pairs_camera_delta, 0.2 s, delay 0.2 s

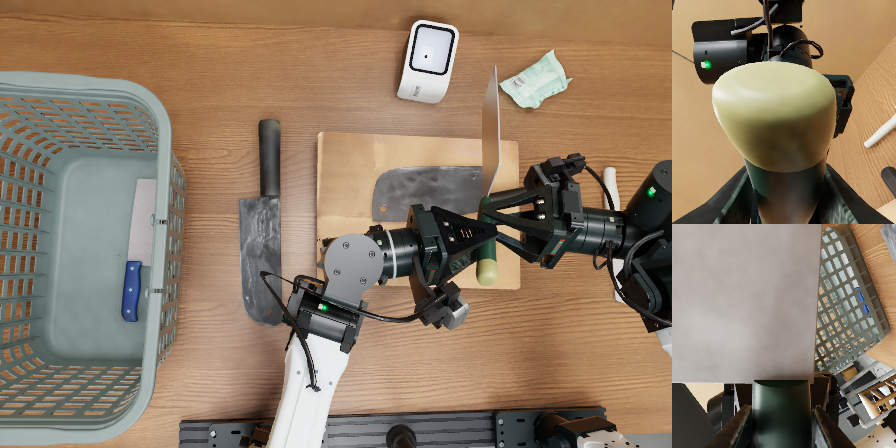R 190 -7 562, -98 -14 14, 4 55 83, 27. L 177 20 544, 99 -14 8, 2 59 80, 30. Camera 851, 9 -9 -99

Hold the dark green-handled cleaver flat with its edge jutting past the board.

R: position x=+1 y=+0 z=-1 rotation rx=+0.4 ry=+0.1 rz=+0.0 grip=+39 | L: position x=+0 y=+1 z=+1 rotation rx=-0.4 ry=-0.1 rz=+0.4 grip=-30
